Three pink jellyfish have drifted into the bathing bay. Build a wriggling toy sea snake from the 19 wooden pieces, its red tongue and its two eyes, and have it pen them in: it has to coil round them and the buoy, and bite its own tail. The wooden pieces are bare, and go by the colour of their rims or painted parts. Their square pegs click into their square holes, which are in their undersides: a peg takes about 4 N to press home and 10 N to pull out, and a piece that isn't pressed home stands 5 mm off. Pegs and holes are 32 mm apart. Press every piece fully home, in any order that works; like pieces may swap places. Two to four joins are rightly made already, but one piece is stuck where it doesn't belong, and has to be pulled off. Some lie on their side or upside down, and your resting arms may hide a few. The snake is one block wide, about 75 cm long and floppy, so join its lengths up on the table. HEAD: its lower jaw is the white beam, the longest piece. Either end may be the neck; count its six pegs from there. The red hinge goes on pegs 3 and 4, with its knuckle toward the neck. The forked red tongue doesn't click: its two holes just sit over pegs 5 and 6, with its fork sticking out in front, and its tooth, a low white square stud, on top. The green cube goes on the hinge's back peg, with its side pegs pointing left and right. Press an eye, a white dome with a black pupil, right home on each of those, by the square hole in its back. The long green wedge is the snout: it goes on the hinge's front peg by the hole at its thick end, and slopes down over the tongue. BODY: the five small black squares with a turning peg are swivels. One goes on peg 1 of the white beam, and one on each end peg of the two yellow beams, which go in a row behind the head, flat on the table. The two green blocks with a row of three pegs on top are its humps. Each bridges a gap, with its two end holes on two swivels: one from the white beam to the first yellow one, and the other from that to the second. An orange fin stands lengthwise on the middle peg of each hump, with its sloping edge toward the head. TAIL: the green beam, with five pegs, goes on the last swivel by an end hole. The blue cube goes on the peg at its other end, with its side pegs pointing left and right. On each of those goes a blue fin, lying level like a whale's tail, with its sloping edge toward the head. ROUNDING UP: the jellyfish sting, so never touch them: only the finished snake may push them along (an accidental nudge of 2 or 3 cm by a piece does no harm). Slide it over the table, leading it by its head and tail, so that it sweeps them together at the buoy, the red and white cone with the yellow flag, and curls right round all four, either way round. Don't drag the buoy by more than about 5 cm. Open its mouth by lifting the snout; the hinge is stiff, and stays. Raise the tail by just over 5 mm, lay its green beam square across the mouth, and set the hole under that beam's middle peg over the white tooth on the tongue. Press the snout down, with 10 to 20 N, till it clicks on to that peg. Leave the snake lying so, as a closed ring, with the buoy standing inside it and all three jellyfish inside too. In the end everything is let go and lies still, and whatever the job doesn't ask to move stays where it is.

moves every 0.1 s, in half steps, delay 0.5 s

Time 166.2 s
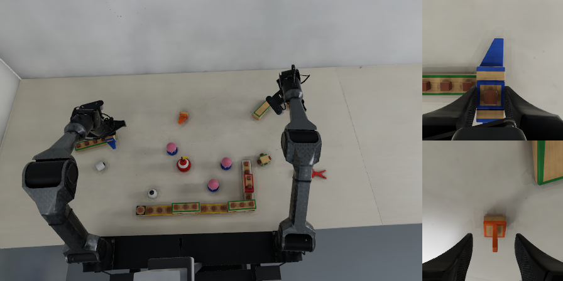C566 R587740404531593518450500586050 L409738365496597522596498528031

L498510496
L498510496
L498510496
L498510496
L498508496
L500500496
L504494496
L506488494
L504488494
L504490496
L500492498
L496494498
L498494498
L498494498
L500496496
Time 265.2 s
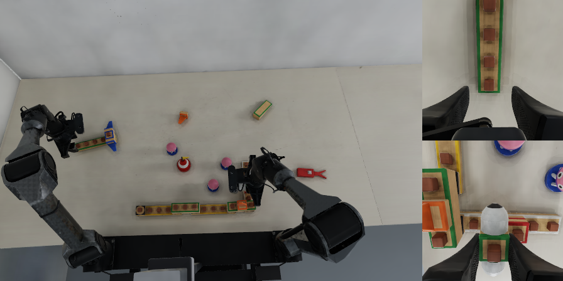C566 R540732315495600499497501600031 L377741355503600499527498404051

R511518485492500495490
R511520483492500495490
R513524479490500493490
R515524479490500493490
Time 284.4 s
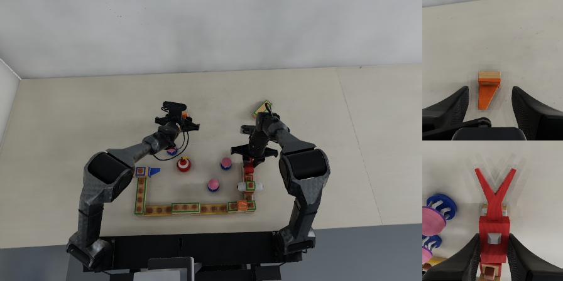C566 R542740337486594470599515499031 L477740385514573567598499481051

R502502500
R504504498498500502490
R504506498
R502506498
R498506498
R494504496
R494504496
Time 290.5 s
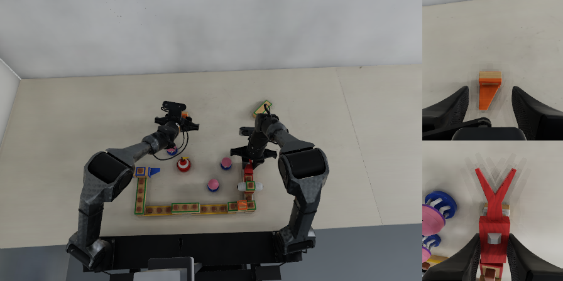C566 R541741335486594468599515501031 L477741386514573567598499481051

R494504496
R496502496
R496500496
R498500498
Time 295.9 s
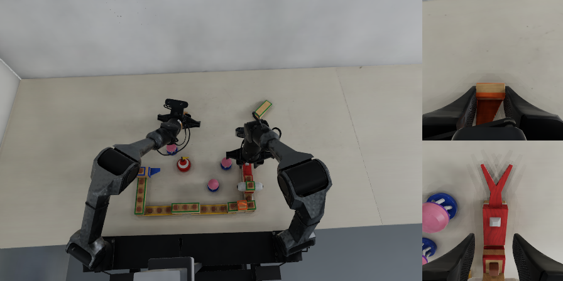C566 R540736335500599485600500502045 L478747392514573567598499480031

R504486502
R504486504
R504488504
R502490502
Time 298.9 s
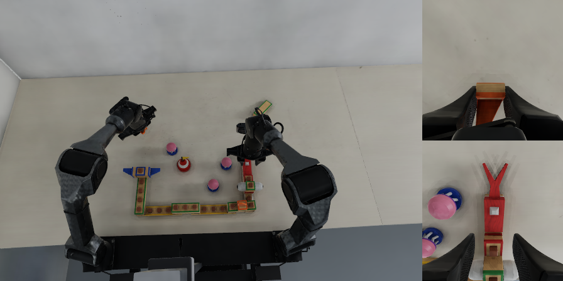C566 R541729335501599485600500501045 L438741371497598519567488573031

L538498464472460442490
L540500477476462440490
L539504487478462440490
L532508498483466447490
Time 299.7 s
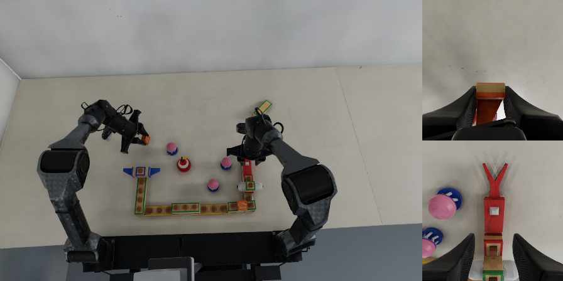C566 R541729335501599485600500501045 L445739359549587499515493599031

L502548494496494494490
L500532496
L498518494
L498508494
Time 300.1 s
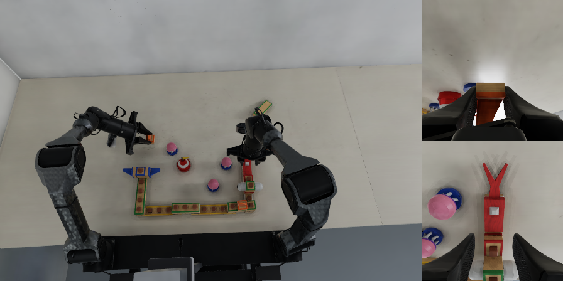C566 R541729335501599485600500502045 L449742361568573505497497600031

L498506494
L499506492
L499506492
L498506494
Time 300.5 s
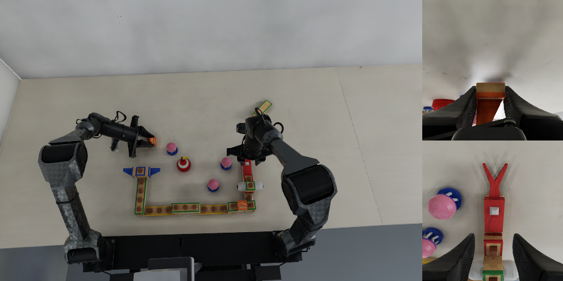C566 R541729335501599485600500502045 L449748361571570506494498600031

L500504496
hold
hold
hold
L500500500500502500516
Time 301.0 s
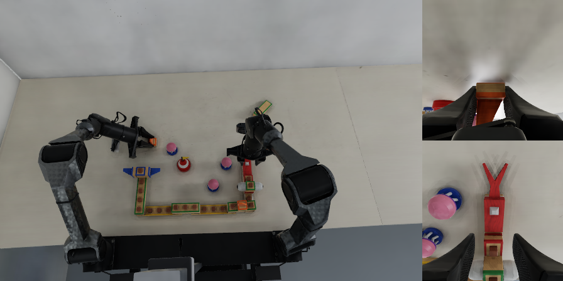C566 R541729335501599485600500502045 L449748361571570506493498600031

L500500500500502500516
L500500500500502500513
hold
hold
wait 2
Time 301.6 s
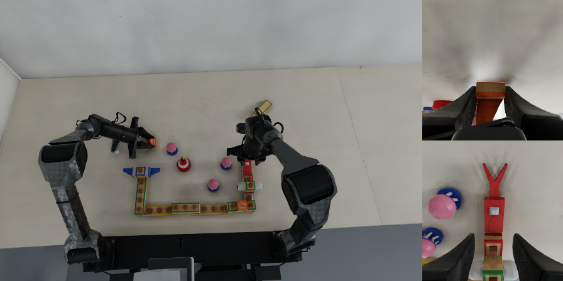C566 R541729335501599485600500502045 L449749360571570506493499600038

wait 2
L500480498
L502460498
L507448492506512506500
L511442489513524513500
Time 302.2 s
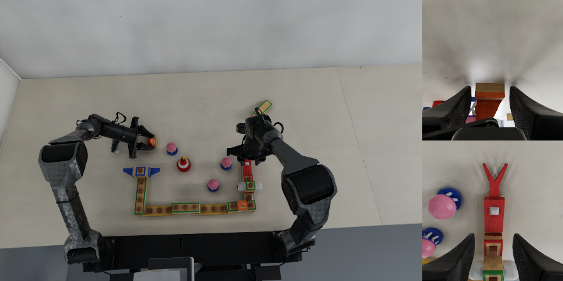C566 R541729335501599485600500502045 L449749361571570506493499600045

L511460483519540519500
L516478477522550526500
L512492477526556528500
L509496479528560530500
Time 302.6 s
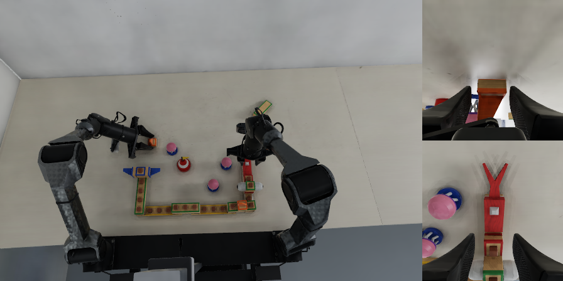C566 R541729335501599485600500502045 L449746360571570505495499600045

L505496488530560530500
L500494494530560530500
L498490500530560528500
L498488506532560528500
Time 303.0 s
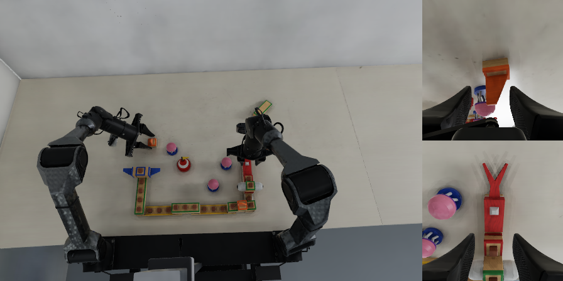C566 R541729335501599485600500502045 L450742357563577497516491598045

L497486512532560528500
L497484516532560528500
L497480520532560528500
L496476524532560528500
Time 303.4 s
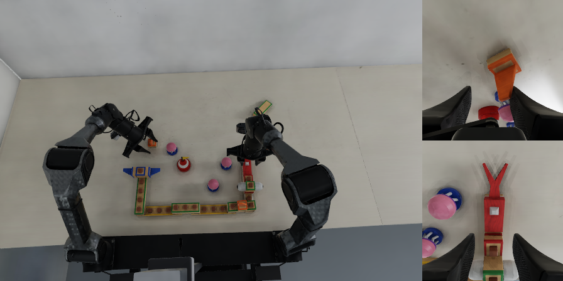C566 R541729335501599485600500502045 L451743353548587488550484585045

L500470528532560526506
L500468530532558526506
L502470530529550522500
L504474530525544520500
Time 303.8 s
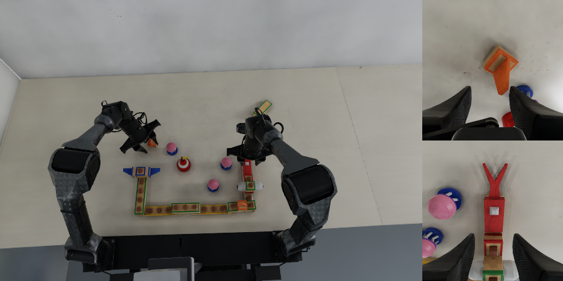C566 R541729335501599485600500502045 L449742353530594486578484560045

L506484530521536515500
L506494528519530513500
L506508524516520507500
L507522518512512503500
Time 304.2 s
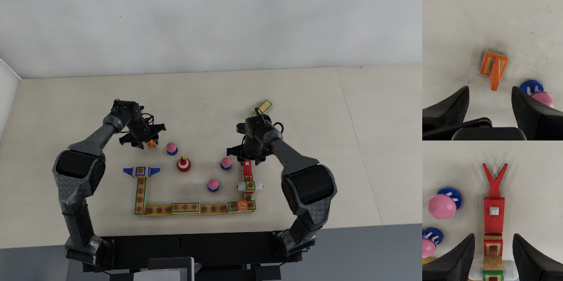C566 R541729335501599485600500502045 L448739355512599492595490529051

L507520513508506501500
L508516505
L506506502
L506502504
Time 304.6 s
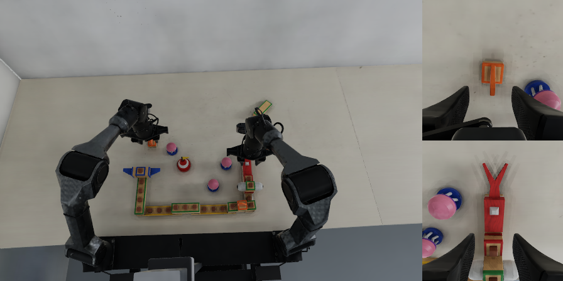C566 R541729335501599485600500502045 L448738358502600498600498509051

L506502504
L506502504
L506502502
hold
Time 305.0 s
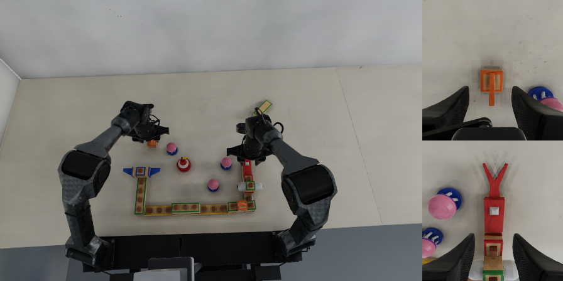C566 R541729335501599485600500502045 L448741360502600501600498506051

hold
hold
hold
L496514502
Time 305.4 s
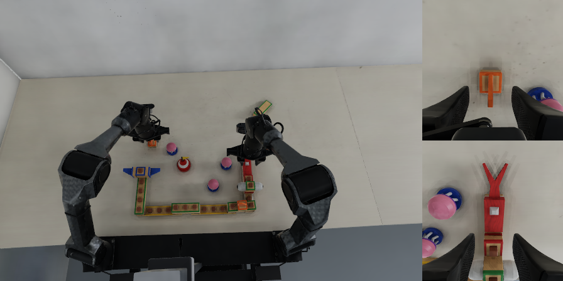C566 R541729335501599485600500502045 L448741360502600502600498506051

L492530501
L492542501
L494546502
L496536504
L496526504
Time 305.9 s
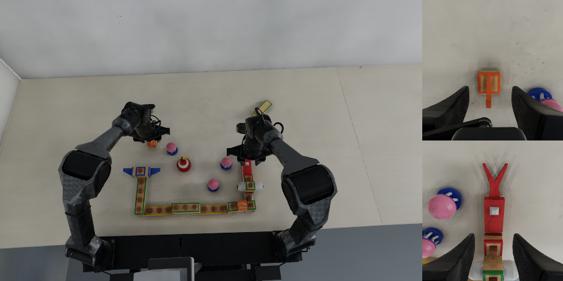C566 R541729335501599485600500502045 L449741360502600503600498505051

L496514504
L496508502
L496504500
L494502500
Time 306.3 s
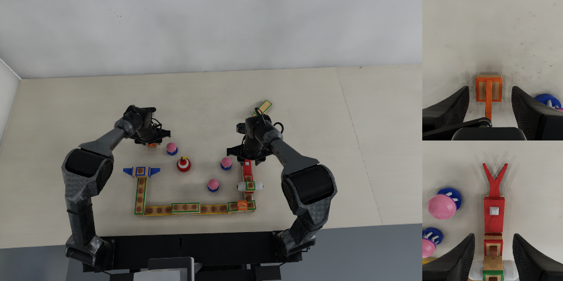C566 R541729335501599485600500502045 L449747360502600503600498505051

L494502500
L496502502
L496502502500498500460
L496502502500498500460
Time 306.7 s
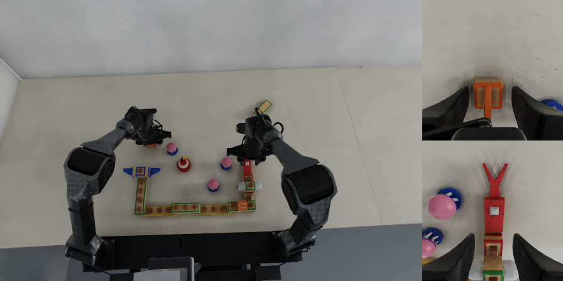C566 R541729335501599485600500502045 L449750360502600503600498504051

L496500502500498500464
L498500500500498500470
L498500500500498500470
L500500500500500500470
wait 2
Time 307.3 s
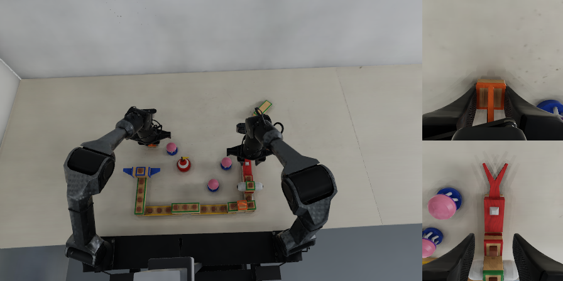C566 R541729335501599485600500502045 L449750360502600503600498505031

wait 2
R501498520502506500506 L504480498
R501498540502512500506 L508460499
R501498568506520498500 L521434489500510500490
R505502582506528496500 L533410484502518500490
R511504607508536497500 L554390470504532498490
R516504623510542495500 L569380456504544498490
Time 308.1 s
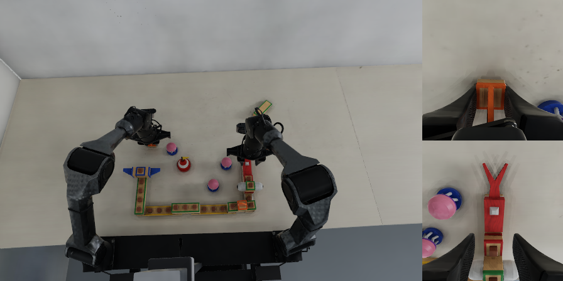C566 R541729336500599485600500501047 L448750360502600503600498505031

R525508634512546495500 L576382439504552498490
R533510634512550497500 L581388425504556498490
R542514629514550497500 L582412411502562500490
R548516623514550497500 L579434399498568502490
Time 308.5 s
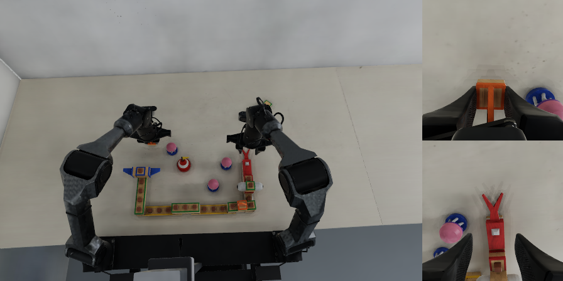C566 R540728348499600491599500490050 L451741359502600503600498500031

R549518605512546497500 L573464391496570504490
R546520589510540499500 L570480388494572504490
R538530563506532498500 L562490386494570502490
R531538546504524498500 L556492385496570502490
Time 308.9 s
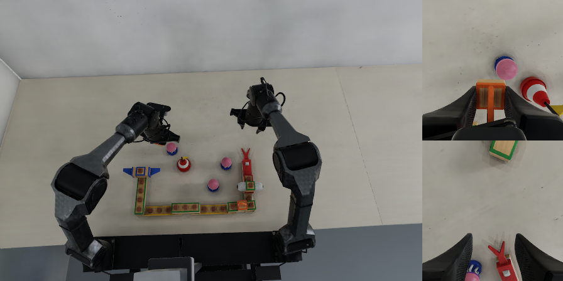C566 R544729371499600500593501464050 L462724351503600506596498472031

R518544525502514500500 L550494383496570500490
R511546513500506500500 L546498385498572500490
R503532508 L538508388498570498490
R502522504 L533514392500566496490
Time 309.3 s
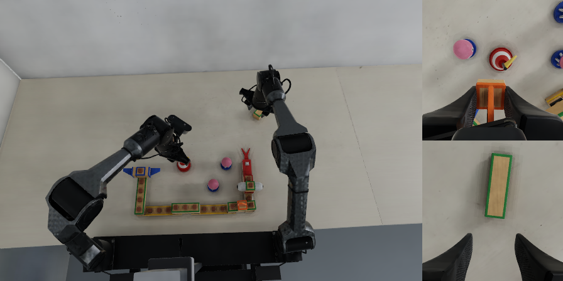C566 R552731389501600509581504442050 L475718335503600503577500437031

R500514502 L524520405500558494490
R500512502 L520520417498550494490
R500512502 L514524435498540494490
R500512502 L512526447498532496490
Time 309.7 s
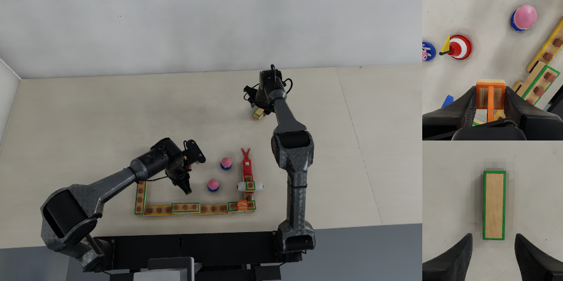C566 R555736393502600509577504436050 L481719316501600500546499411031

R500510500 L510530465500520496490
R500508500 L509530479500510496490
R500504498 L509520489498504496490
L507510490
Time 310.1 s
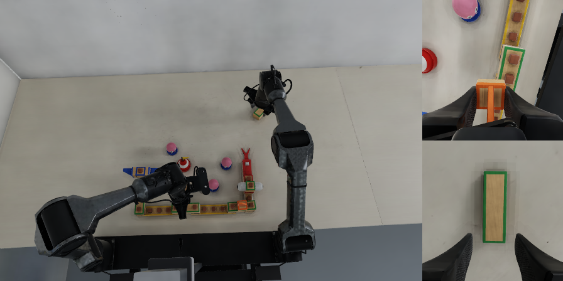C566 R555737393502600509577504436050 L484724302501600499515499401031

L505504490
L503502490
L503502490
L505502490
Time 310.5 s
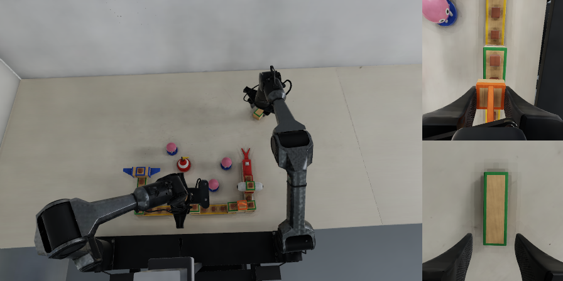C566 R555738394502600509576504436050 L485729297502600499503499400031

L505500492
L502500494
hold
hold
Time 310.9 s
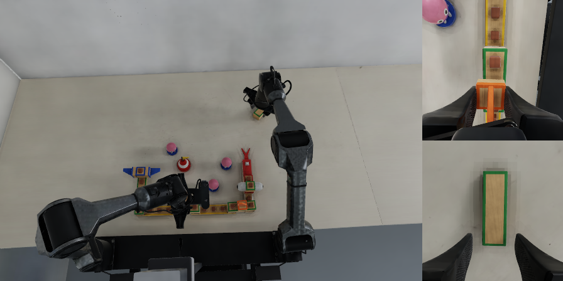C566 R555739394502600509576504436050 L485729297502600499503499400031

hold
hold
L498504500
L498508498502498500490
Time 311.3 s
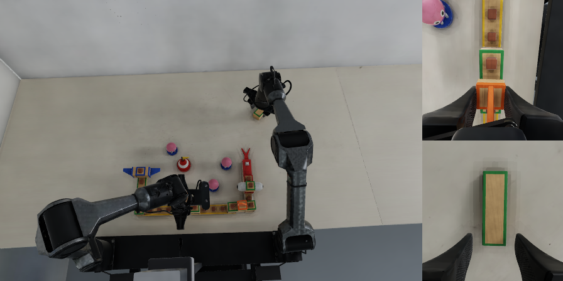C566 R555739393502600509576504436050 L485729296503600498503498400031

L498506500
L500504500
L500502504
L500502504
L498504504
L498504504
L498504504
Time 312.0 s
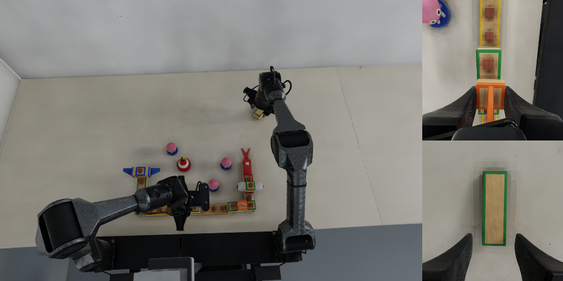C566 R555739393502600509576504436050 L485730295503600498503498400031

L500502504
L500506504
L500510504
L498508504
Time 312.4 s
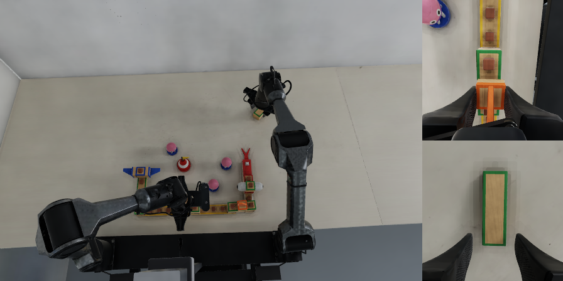C566 R555739393502600509576504436050 L485731295503600498503498400031

L498508504
L498508502
L498508502
L498508502
L496508502
L496508502
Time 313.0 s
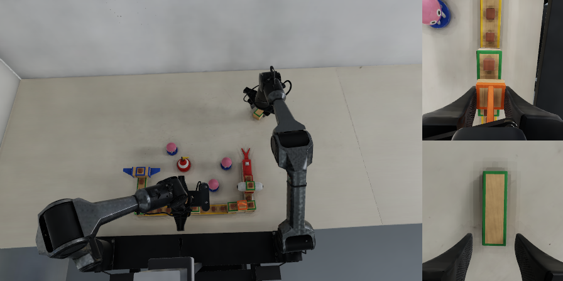C566 R555739393502600509576504436050 L486731296503600498503498400031

L496508502
L496500504
L493494508500498502490
L493492508
L494492504
L498492502
L498494502
L498496502500500500490
L498498504
L498498504
L496498502
L496500502
L496500504
L496500502
L496502502
L496502502
L498506502
L498510502
L498508500
L498508500
L500506498
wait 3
L500508498
L500514498
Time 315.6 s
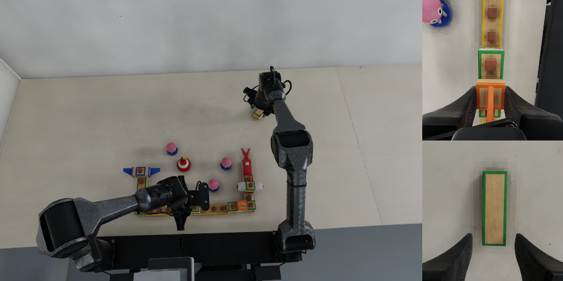C566 R555739393502600509576504436050 L485732296503600499504498400030

L496518496500502504490
L490518493498502506490
L486522493495500508490
L485522491495500508490
L481524489495500510490
L479526487495502512490
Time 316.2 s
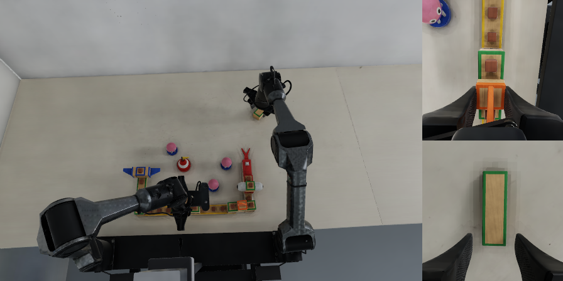C566 R555739393502600509576504436050 L485732296503600499504499400030

L477526486493500512490
L475530484493500514490
L471534484493502514490
L471534484493500514490
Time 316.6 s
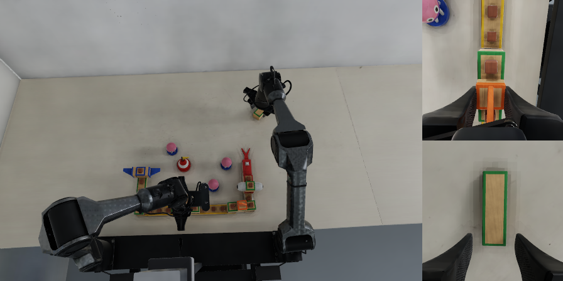C566 R555739394502600509576504436050 L485734296503600498504498400031

L473534484493502514490
L473532484493500514490
L473532484493500514490
L473532484493500514490
L473532484493502514490
L473532484493502514490
L473532484493502514490
L473532484493500514490
R500516502496500500500 L487516491495500508490
R502532502490500499500 L500498500500500500490
R502544502490500499500 L498500498500502500516
R502552498492500499500 L496504498500500502516
R502542496 L494504498500500502513
R502530498
R502522500 L502482500
R502518500 L504466502
R500514498 L504448502
R502514498 L506434502
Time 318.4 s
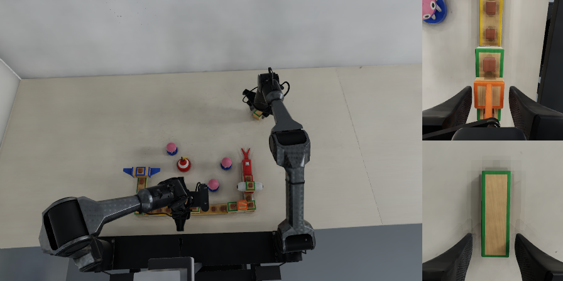C566 R555744394503600506576502435050 L484734295502600498504498400045

R502512498 L506434502
R502512498 L504438502
R502510498498500500460 L504446500
R500508498498500500460 L504450500
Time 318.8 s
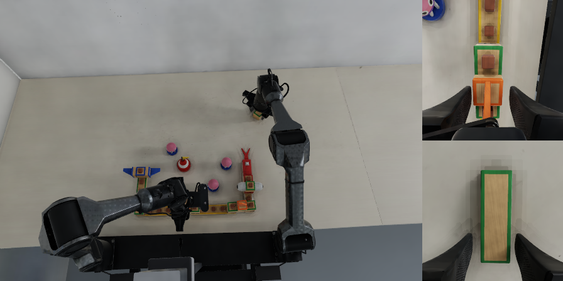C566 R555746394503600506576502435050 L484733295500600497504497400045

R500504500500500500464 L504464500
R500502500500500500470 L504476502
R500502500500500500470 L506482502
R500502500500500500470 L506484502
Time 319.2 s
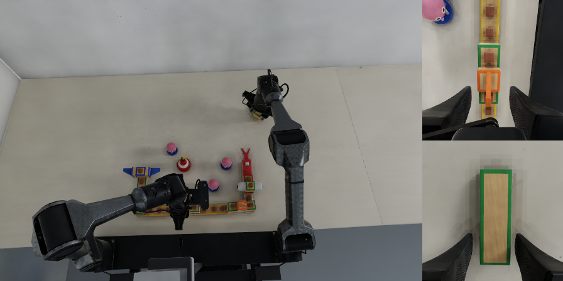C566 R555747394503600505576501435043 L484725295501600497504497400045

L506484502
L506484502
L506488500
L504492500
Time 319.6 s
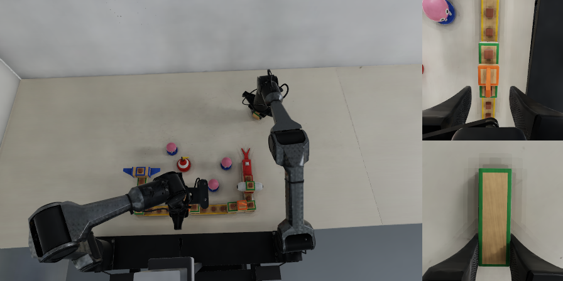C566 R555747394503600505576501435031 L484721295500600497504497400045

L502496500
hold
hold
hold
